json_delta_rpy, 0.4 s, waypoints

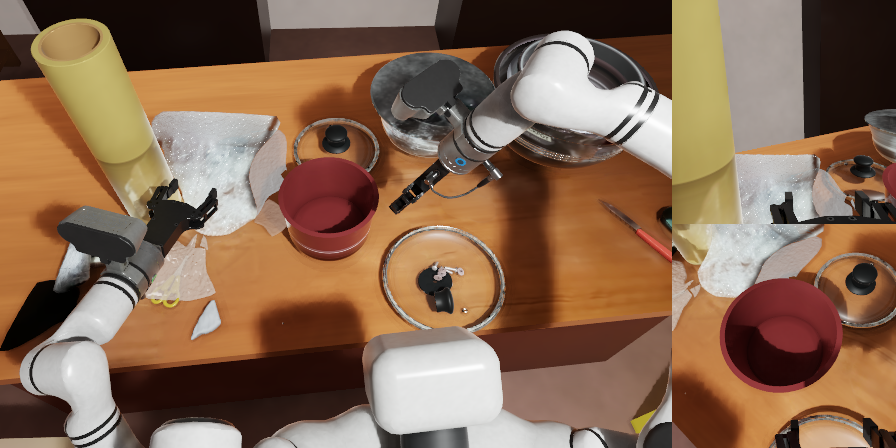R 406 -32 193, 24 29 -93, 70 -71 -4, 62. L 432 317 183, 93 -27 -25, -29 -96 -4, 62. Camera -60 102 816, 55 -2 -83, -4 -100 0

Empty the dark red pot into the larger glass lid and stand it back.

{"right": {"position": {"x": -39.4, "y": -21.1, "z": 21.4}, "rotation": {"roll": -4.8, "pitch": 2.8, "yaw": 0.0}}}
